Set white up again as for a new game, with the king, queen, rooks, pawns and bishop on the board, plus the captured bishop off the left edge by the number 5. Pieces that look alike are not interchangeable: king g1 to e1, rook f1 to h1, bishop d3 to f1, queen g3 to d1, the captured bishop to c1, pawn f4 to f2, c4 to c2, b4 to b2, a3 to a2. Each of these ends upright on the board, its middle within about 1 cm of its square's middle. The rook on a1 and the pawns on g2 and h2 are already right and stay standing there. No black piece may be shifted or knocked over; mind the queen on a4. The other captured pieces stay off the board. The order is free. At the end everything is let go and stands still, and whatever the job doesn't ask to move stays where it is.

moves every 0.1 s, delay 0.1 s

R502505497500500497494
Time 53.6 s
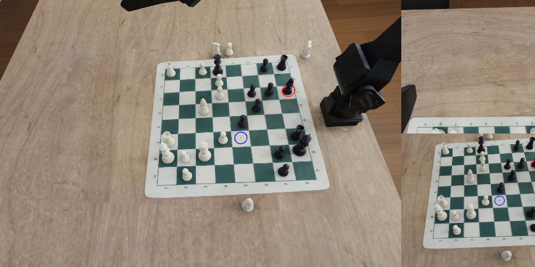C561 R471542324423564499500502600087

R504509494500500494494
R510520487501500488489
R514528481501500484492
R519542475501500479483
R521549472500500476492
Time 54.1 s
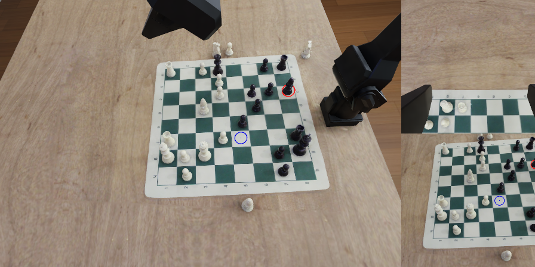C561 R477553316439579499499501600064

R521556473501500473480
R520558474501500472493
R517560479501500473482
R515560482500499475500
R510552488500500478490
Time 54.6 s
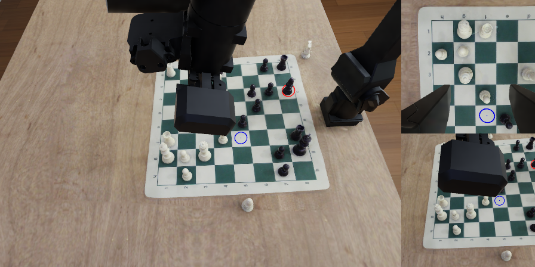C561 R487582305481598501500499600027

R507545493501500480500
R503530496500500486500
R501519498500500491500
R500508500500500496500
R500503500
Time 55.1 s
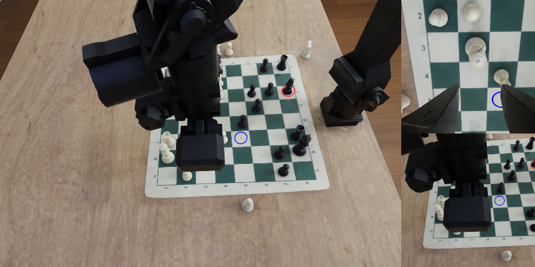C561 R489596303504600501500499600028

hold
hold
R497505501
R494511501
R495526502
R498538501
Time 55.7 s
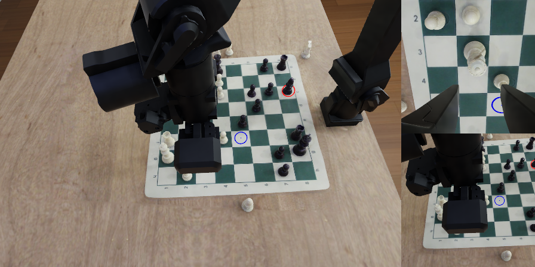C561 R488600303504600501500499600028

R499534501
R499523500
R499512500
R500509500
R499503500500500500481
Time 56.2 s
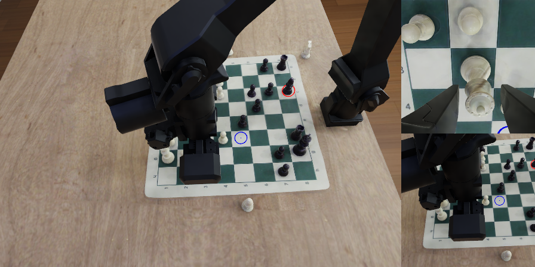C561 R488612303504600501500499600028

R500502500500500500481
R500501500500500500491
R500501501500500500495
R500500500500500500495
R500500500500500500495
R497495503500500500504
R495488506
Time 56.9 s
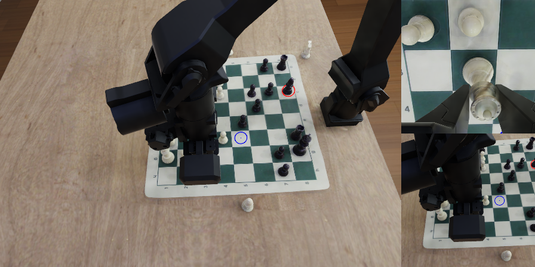C561 R488612304504600501500499600014

R485486521
R476487536
R469492546
R466497548
R471504542
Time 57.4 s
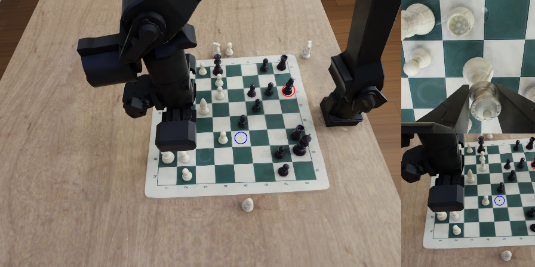C561 R476607320504600500500500600014

R475506535
R484508522
R490509513
R496508505
R498505502
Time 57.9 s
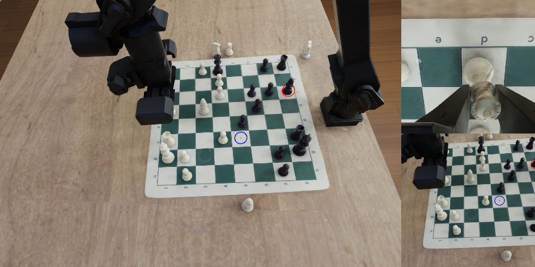C561 R468612330504600499500501600014

R500502501
hold
hold
hold
R500499500500500500516
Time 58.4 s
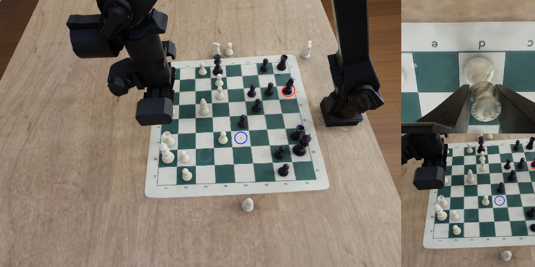C561 R468612331504600499500501600014

R500499500500500500516
R500499500500500500511
hold
R500493501500502500500
R500488500500504500500
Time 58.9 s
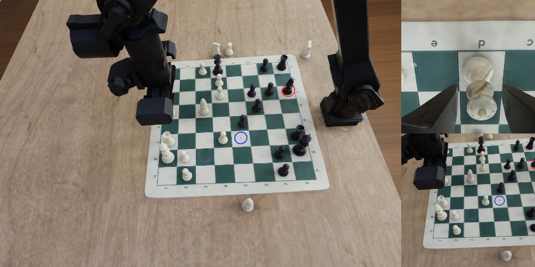C561 R468611331504600499500501600030

R500478498500508500500
R501470495500513500500
R500472484500520501500
R501480474500526500500
R501490460500533500500
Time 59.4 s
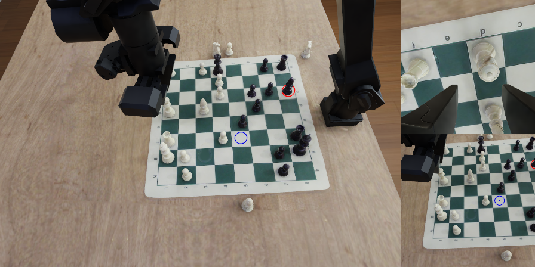C561 R468600325504600500527499596030

R501496452500537500500
R502501453500534500500
R501502458500531500500
R500503472500521500500
R499504483500514500500
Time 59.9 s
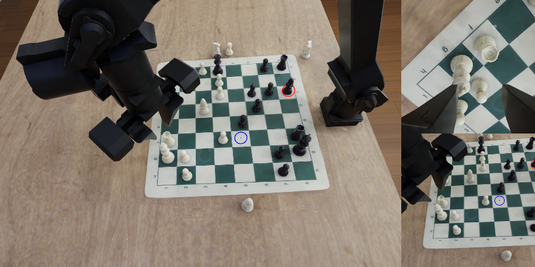C561 R469600304504600501573497568030

R500503494500506500500
R500501497
hold
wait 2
R499510500
R497519501
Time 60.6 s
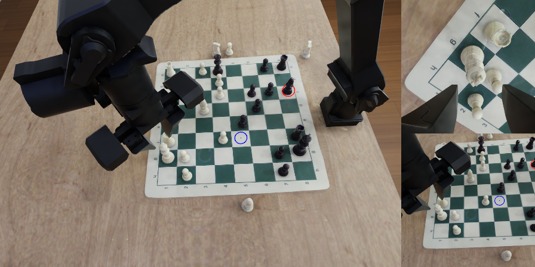C561 R469601302504600501576497565030

R499526501
R500527500
R500519499
R500512500
R500506500500500500479
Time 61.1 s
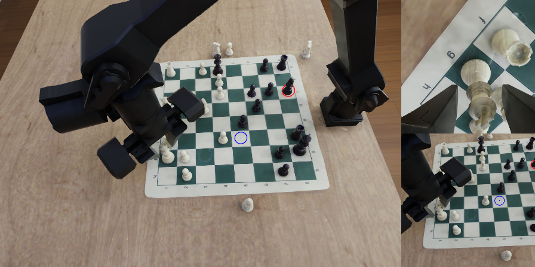C561 R468612303504600501576497565030

R501503500500500500479
R501501500500500500492
hold
hold
hold
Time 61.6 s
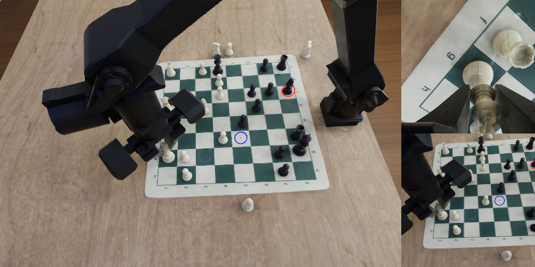C561 R468612303503600500576497565014

R501493501500500499505
R501485501
R499468505
R499456510500502501500
R499465523500503501500
R500481534500504500500
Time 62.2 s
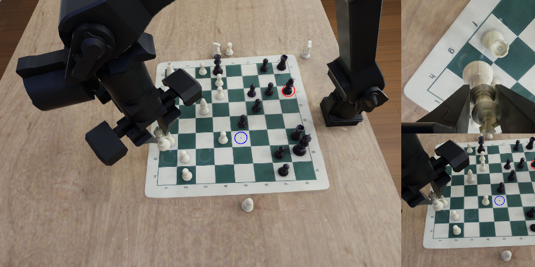C561 R468598307504600500578497563014

R499500538500504500500
R499508536500503500500
R500525524500502500500
R499536513500502500500
R500532504
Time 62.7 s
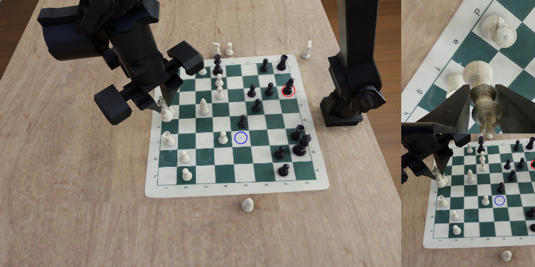C561 R468606321504600500581497559014

R499522502
R499511500500501501500
R501507500
R499502500
hold
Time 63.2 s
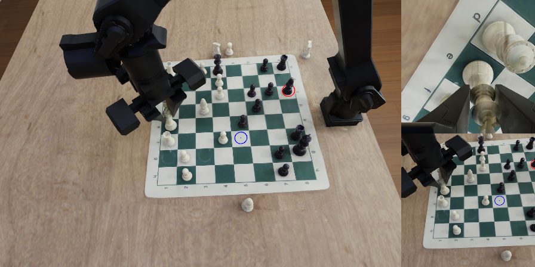C561 R468612322504600500581497558014

hold
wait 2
R499500500500500500516
R500500500500500500516
R500499500500500500510
hold
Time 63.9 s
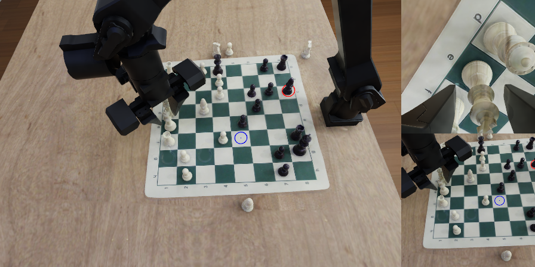C561 R468612322504600500581497558029

R500490500
R499482499500501501500
R500475494500503501500
R500472488500504500500
R500486478500505500500
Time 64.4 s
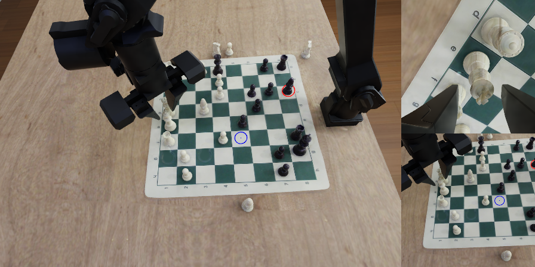C561 R468603320504600500583497556029

R501503472500506500500
R501516479500504500500
R501519491
R500512499
R500504499
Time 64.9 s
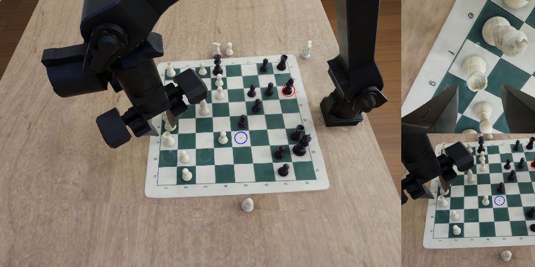C561 R468608312504600500586497551029

hold
hold
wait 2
R501506500
R500511499
R500514499
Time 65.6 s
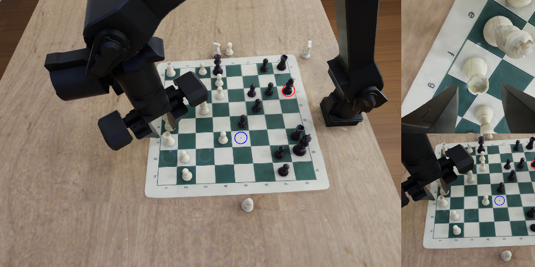C561 R469610312504600500586497551029

R500515499
R500511500
R501508500
R500504500500500500479
R500501501500500500479
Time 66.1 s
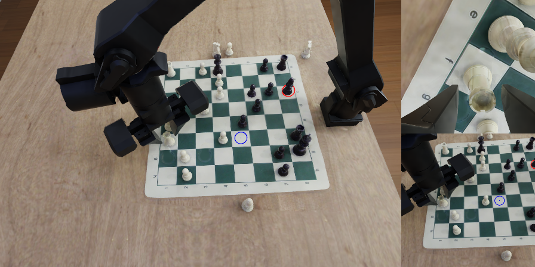C561 R469615311504600500586497551017

R500500501500500500492
hold
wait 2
R500500500500500500505
R500494497
R500488495
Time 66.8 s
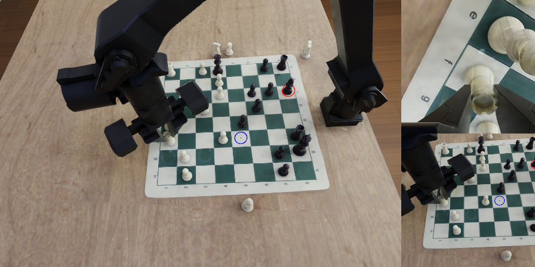C561 R468615311504600500586497551012

R500486479
R499487463
R500496458
R499505462
R500511476
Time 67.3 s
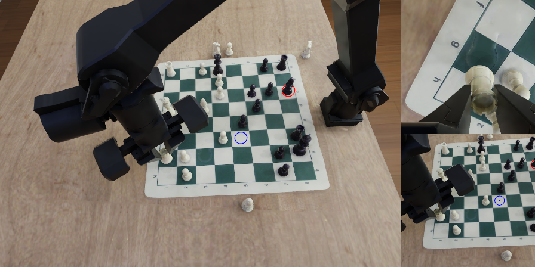C561 R468611296504600501586496551012

R500511487
R500509496
R500507498
R499504499
hold
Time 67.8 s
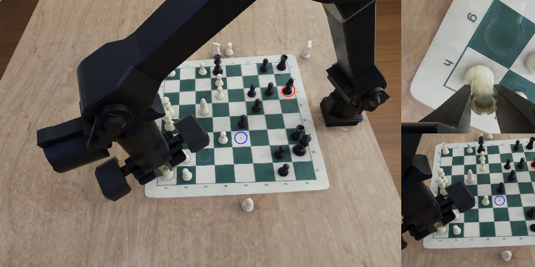C561 R468615293504600501586496551012

hold
hold
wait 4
R500499501500500500518
R501499501500500500518
R500499500500501500511
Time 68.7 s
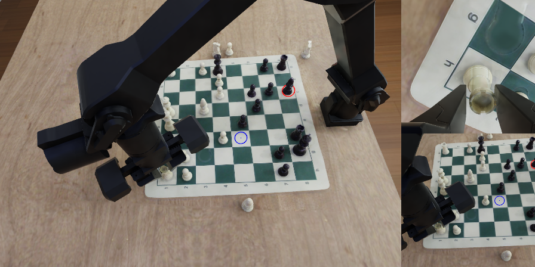C561 R468615293504600501586496551033

R501499500
R500490500
R500483500
R502475506
R506471512
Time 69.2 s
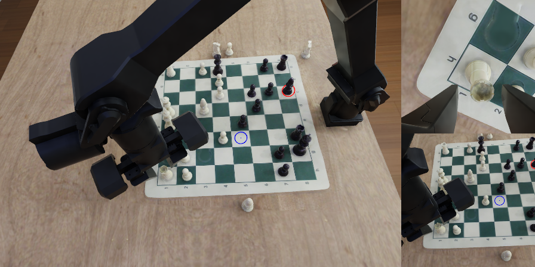C561 R469609293504600501586496550029

R515481531
R522493546
R528501556
R529500557
R528502555
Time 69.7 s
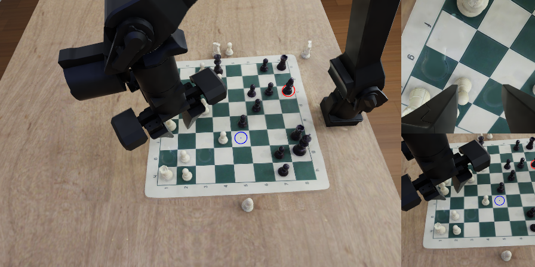C561 R479604315504600500587496550029

R526503553
R519504537
R513504524
R505502509
R502501503
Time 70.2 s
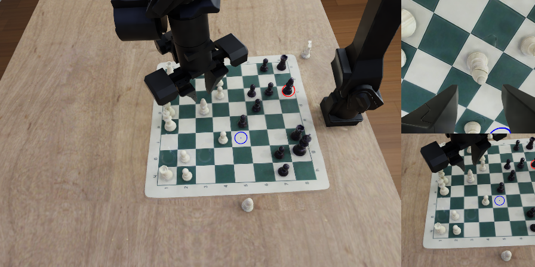C561 R488605331504600499587497550029

hold
hold
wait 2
R500508499
R500516498
R500522498
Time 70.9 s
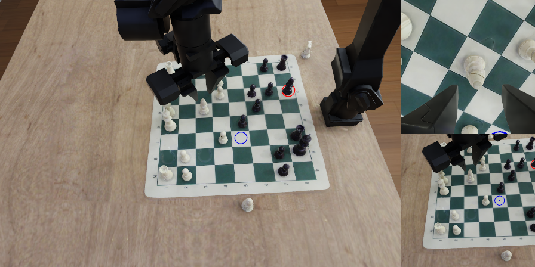C561 R488608331503600499586497550029

R500522499
R501516500
R501510499
R500504500500500500479
R500502500500500500479
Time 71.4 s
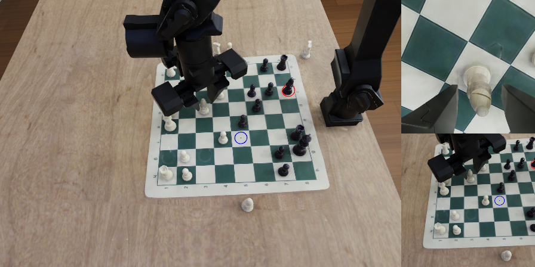C561 R488615331503600499586497550017

R500501500500500500491
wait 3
R500500500500500500505
R498494496
R496487492
R483485474
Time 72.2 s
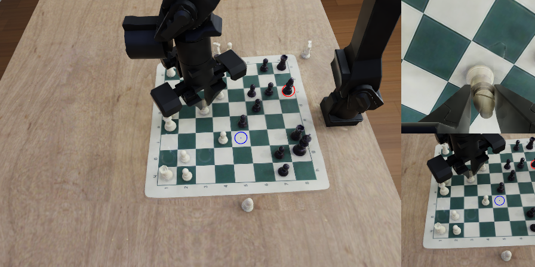C561 R487613329503600499586498550012

R471487459
R462495459
R459502468
R469508481
R480511489
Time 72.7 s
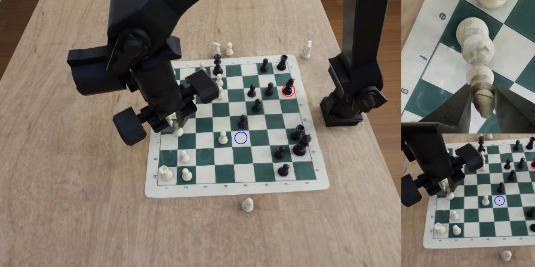C561 R471612313504600500586497551012

R491510497
R496506498
R500503500
hold
hold
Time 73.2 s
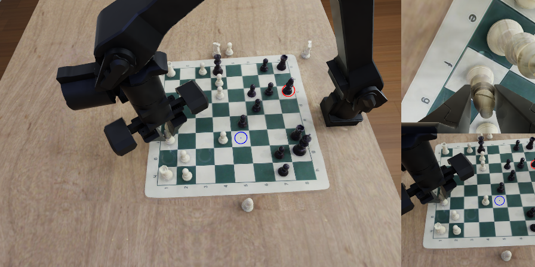C561 R468615312504600500586497550012

hold
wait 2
R500500500500500500518
R500500499500500499518
R499499500500500500511
R499498500
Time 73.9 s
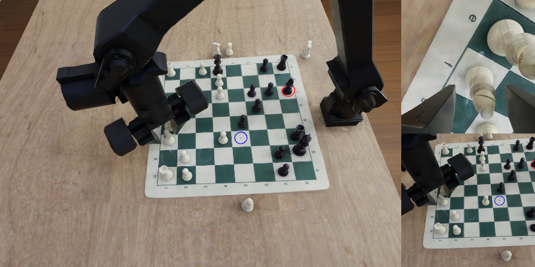C561 R468615312505600500586496550030

R501492499
R502485499500498500500
R512478492500495500500
R522475486500492500500
R539485486500490500500
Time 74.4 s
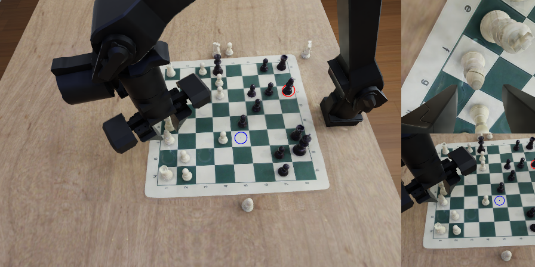C561 R473607309504600500583496555030

R551495489500488500500
R553503502500489500500
R549505512500489500500
R532507514500492500500
R517508509500495500500
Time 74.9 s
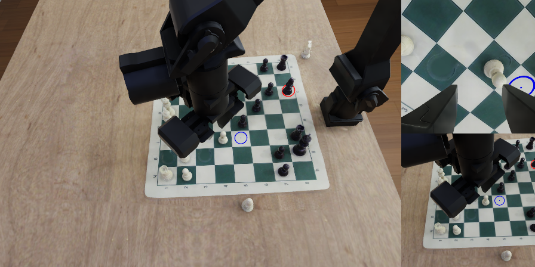C561 R496607311504600500571496570030

R506505505
R502502502
hold
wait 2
R499505499
R499512499
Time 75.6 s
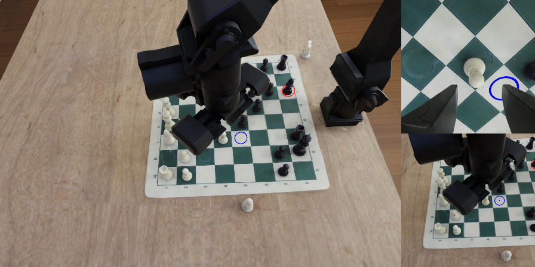C561 R497609312504600500571497571030

R500516500
R500516500
R500512500
R500508500
R500503500500500500477
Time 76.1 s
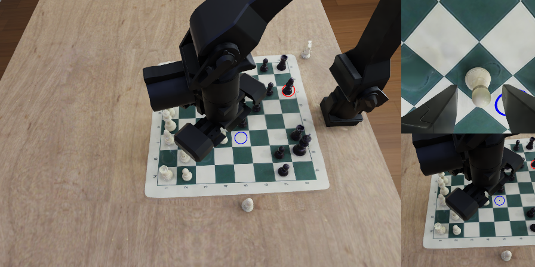C561 R497616312504600500571497571030

R501502500500500500477
R501501500500500500490
hold
hold
hold
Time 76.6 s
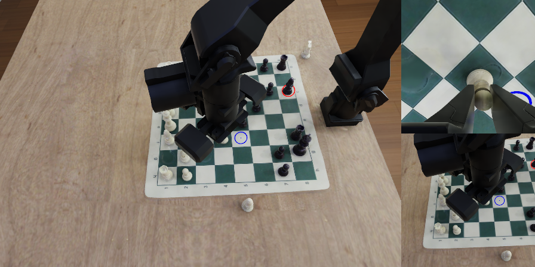C561 R497616312503600500571497571008

hold
R497494500
R495488500
R476485501
R462487502
R457495501
R461503501
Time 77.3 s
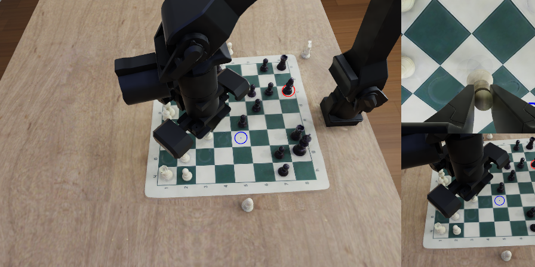C561 R485611312504600500571497571008

R475509501
R484509500
R494509500
R497506500
R499502500
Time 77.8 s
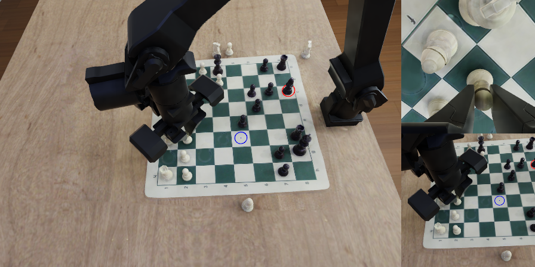C561 R478616312504600500571497571008

hold
hold
hold
R500500500500500500522
R500499500500500500522
R500499500500500500513
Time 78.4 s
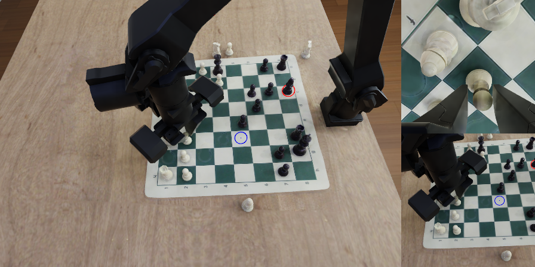C561 R478616312504600500571497571033

hold
R500492500
R500484500
R507477490
R517475481
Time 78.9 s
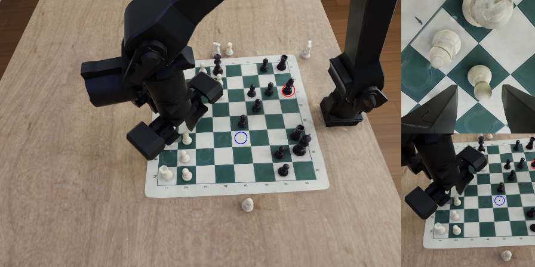C561 R479611311504600500570497571030

R528484466
R536493457
R541500451
R540500452
R538500454
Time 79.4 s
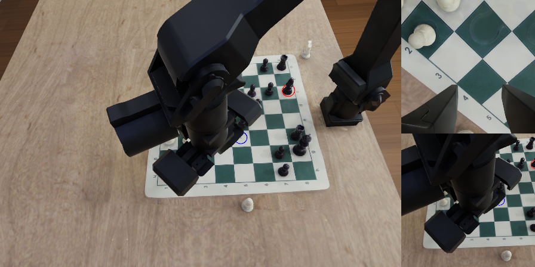C561 R496606291504600502570496571030

R536500457
R526500469
R517501481
R507500491
R502500497
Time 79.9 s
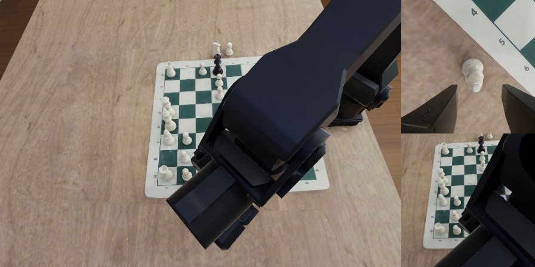C561 R507606277503600502570496571030

hold
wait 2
R500508499
R501517497
R500522498
R500522498
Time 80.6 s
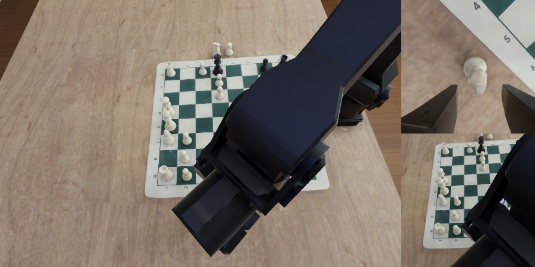C561 R507611277503600502570496571030

R500516500
R500509500
R500504500500500500479
R500502500500500500479
R500500500500500500492
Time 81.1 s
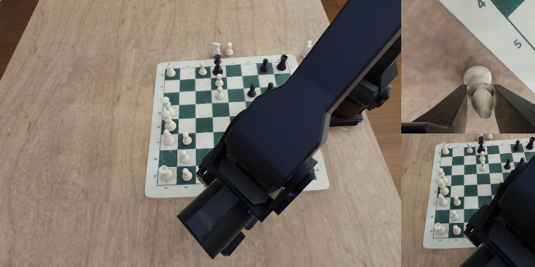C561 R507616276503600502570497571013

hold
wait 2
R500494506500500500504
R501488512
R499485533500502500500
R499485552500503500500
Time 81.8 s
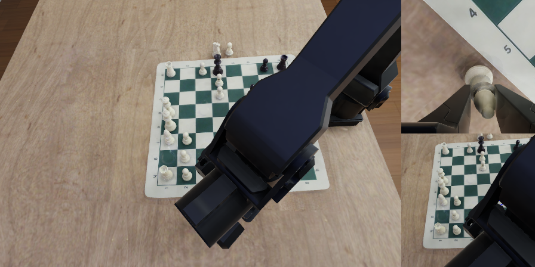C561 R507612282503600502571496570013

R492489564500503500500
R488493565500503500500
R480497564500503500500
R474498562500504500500
R465498559500504500500
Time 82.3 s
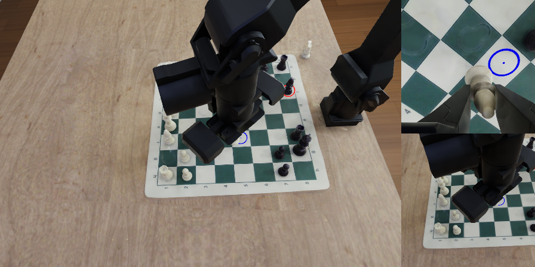C561 R499608313504600500576497565013

R459499556500504500500
R452498549500503501500
R448499544500504501500
R449502536500504500500
R451504530500503500500
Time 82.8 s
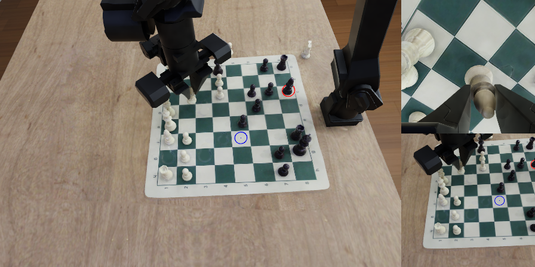C561 R476609337503600499580498559013

R469510516
R487516506500501500500
R497514500
R499510500
R500504500
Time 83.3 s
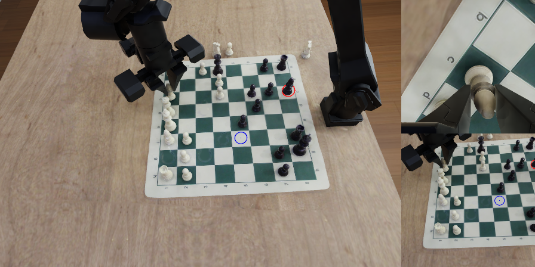C561 R468615341504600499581498558013

hold
hold
hold
R500500500500501500517
R500500500500501500517
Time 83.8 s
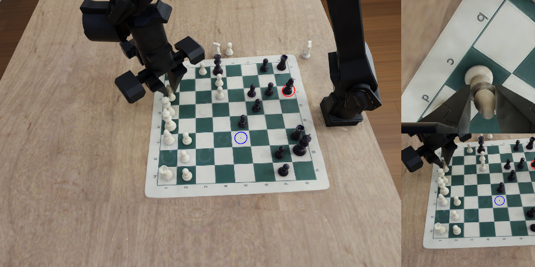C561 R468615341504600499581498558017

R500499500500500500512
R500499500
R500491500
R499483500
R508475500500497500500
